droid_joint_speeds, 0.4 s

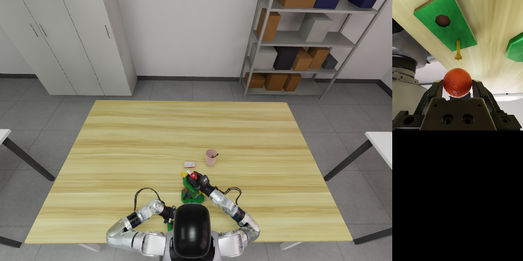R joints -29 -44 31 -34 56 20 -10, 314 1 248, 71 71 0, -71 71 1, 33. L joints -20 69 -39 -33 -21 18 -58, 145 61 90, -18 -69 -70, 97 -25 0, 42. Camera -130 5 1116, 65 -2 -76, 0 -100 3

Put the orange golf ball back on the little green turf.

[-0.01, 0.00, 0.00, 0.00, 0.00, 0.00, 0.00, 1.00, 0.00, 0.00, 0.00, 0.00, 0.00, 0.00, 0.00, 1.00]
